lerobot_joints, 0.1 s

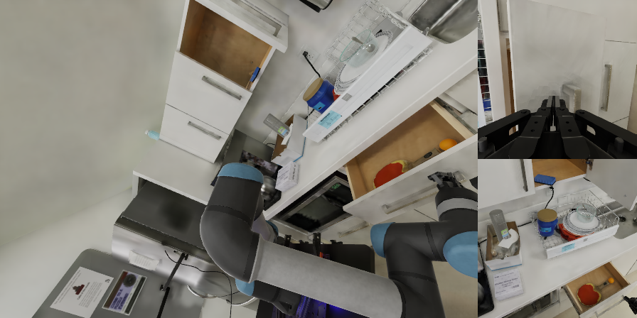R joints -266 -37 107 -140 -30 -23, 386 -500 -74, 85 23 -47, -45 -13 -88, 1. Camera -5 -777 551, 49 86 -16, 30 -34 -89
{"j1.pos": -265.7, "j2.pos": -36.9, "j3.pos": 106.8, "j4.pos": -140.2, "j5.pos": -30.2, "j6.pos": -22.9, "grip.pos": 2}

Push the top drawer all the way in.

{"j1.pos": -264.1, "j2.pos": -35.9, "j3.pos": 106.5, "j4.pos": -143.2, "j5.pos": -29.5, "j6.pos": -20.2, "grip.pos": 0}
